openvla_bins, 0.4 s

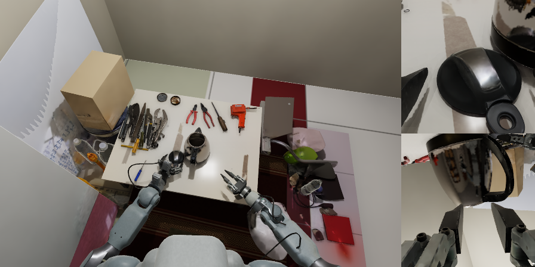R 121 205 1204, -71 -59 39, -70 52 -48, 31. L -143 137 1341, 35 -57 74, 92 34 -17, 101. Camera 1269, 1 -47 -88

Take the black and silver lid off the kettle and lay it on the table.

128 128 128 128 128 128 76 129 128 133 128 128 128 254
